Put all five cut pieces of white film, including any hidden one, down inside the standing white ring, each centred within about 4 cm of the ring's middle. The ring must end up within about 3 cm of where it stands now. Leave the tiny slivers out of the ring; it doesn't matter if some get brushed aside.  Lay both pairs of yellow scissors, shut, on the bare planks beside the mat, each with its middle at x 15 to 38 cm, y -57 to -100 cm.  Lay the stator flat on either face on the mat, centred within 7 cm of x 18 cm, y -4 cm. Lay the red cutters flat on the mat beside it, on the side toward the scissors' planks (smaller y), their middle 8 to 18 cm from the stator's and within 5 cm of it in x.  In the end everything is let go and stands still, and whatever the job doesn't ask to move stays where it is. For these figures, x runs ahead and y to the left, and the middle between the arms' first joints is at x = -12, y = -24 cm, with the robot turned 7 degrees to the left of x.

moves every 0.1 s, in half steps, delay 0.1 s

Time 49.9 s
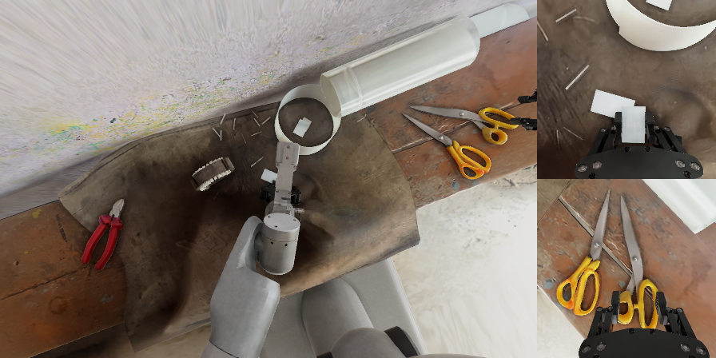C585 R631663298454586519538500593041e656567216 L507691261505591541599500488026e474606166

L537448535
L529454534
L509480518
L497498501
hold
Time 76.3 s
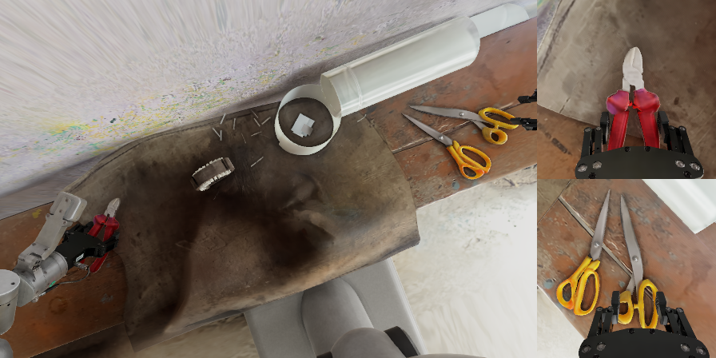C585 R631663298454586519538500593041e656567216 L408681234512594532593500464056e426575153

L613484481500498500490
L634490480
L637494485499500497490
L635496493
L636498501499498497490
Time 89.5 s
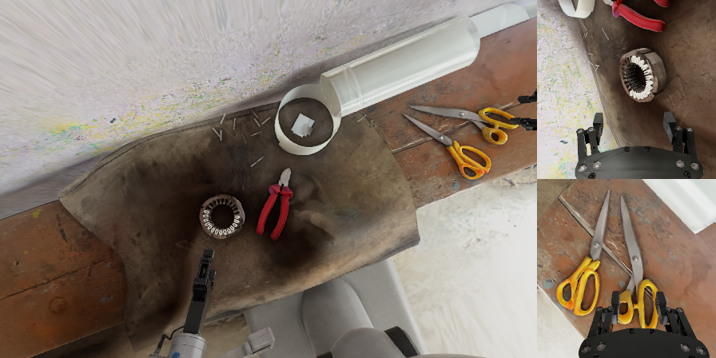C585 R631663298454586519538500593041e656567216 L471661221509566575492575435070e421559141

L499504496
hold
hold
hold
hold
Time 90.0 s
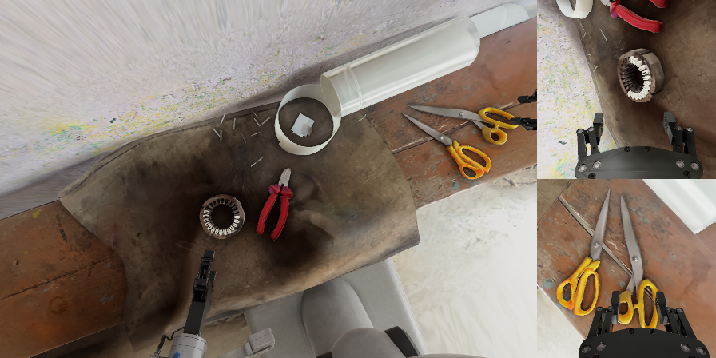C585 R631663298454586519538500593041e656567216 L471661220509566574492575434070e421559141

hold
hold
hold
hold
hold
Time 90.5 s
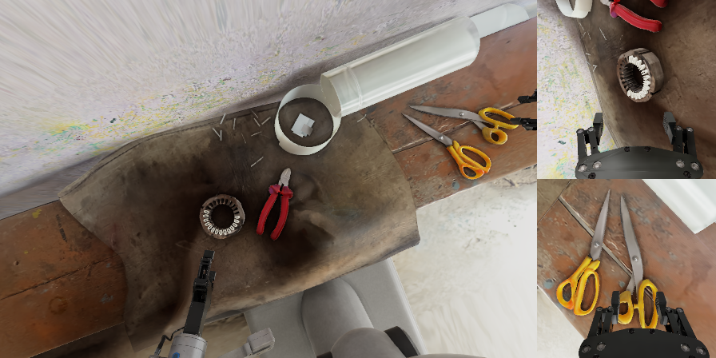C585 R631663298454586519538500593041e656567216 L471662220509567574492575434070e421559141

hold
hold
hold
hold
hold
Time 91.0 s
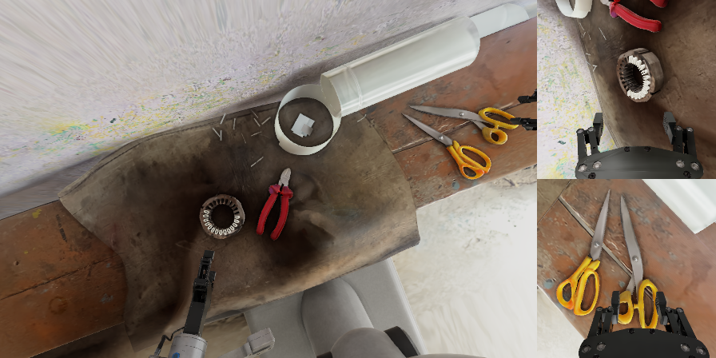C585 R631663298454586519538500593041e656567216 L471662220509567574492575434070e421559141

done
